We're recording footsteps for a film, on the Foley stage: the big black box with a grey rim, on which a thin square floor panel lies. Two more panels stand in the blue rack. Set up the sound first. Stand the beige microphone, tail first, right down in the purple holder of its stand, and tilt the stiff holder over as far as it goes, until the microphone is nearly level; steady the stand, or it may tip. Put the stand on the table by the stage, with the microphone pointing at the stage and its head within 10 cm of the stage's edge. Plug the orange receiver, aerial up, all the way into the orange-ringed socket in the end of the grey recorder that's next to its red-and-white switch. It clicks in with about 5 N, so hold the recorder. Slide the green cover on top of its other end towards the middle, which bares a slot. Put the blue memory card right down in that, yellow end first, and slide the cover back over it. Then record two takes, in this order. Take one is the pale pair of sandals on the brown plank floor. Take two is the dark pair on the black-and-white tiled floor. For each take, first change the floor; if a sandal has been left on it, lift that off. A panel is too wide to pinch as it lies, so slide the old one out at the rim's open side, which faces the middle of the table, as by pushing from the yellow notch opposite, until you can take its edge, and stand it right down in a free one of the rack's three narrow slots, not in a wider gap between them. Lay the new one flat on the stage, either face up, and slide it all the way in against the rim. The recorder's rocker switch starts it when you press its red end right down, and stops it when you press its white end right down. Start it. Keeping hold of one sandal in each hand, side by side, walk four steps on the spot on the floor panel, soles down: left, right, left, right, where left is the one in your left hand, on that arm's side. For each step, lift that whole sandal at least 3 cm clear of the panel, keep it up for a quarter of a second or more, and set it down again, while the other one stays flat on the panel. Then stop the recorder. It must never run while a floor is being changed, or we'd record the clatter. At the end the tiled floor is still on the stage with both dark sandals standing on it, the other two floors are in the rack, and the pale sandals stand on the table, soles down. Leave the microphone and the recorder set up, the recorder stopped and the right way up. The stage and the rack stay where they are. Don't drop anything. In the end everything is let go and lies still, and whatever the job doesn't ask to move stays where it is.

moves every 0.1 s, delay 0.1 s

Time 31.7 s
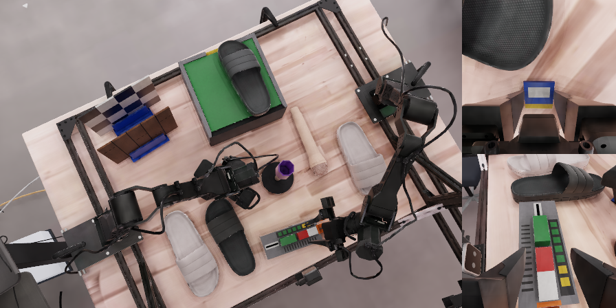C580 R555823251422559480474498597044 L498847291512598517417500556035

L514493520
L520496529
L521498530
L518498526
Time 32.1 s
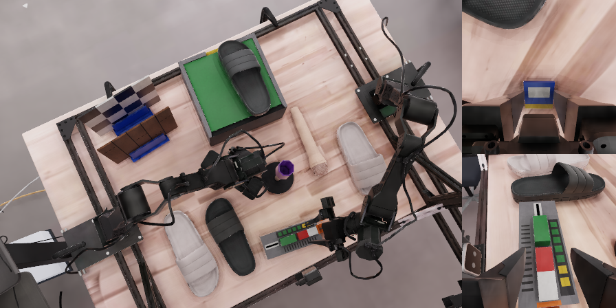C580 R555823251422559480474498597044 L504846299512598516417501556035

L511501515
L504504506
L501503501501500500514
L501500501501500500513
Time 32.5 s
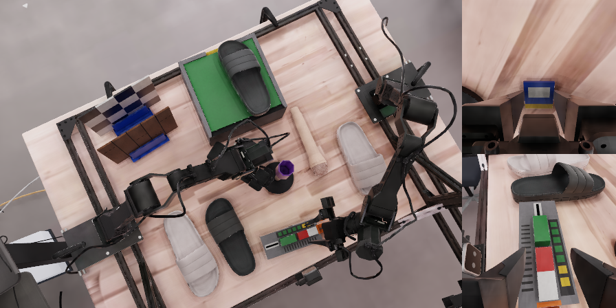C580 R555823251422559480474498597044 L508847304512598516417501556037

L500499501501500500509
L500498501
L500496500507499495500
L500495500514499490500
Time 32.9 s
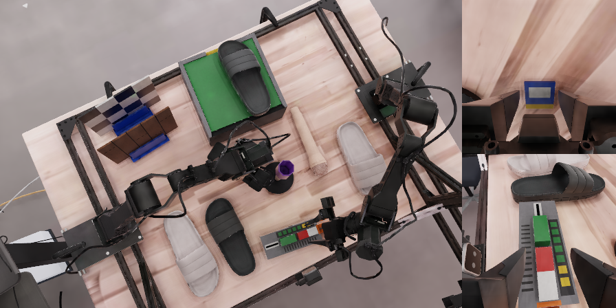C580 R555823251422559480474498597044 L508847304512598518418500557047

L500496500521500486500
L500497500524499485500
L499498499525499484500
L499497499525499484500
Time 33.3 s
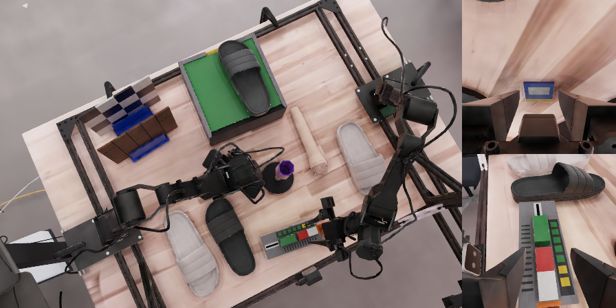C580 R555823251422559480474498597044 L508846303530585544417500556047

L499497499521499486500
L499497499518500488500
L500498500509500493500
L500499500503500498500
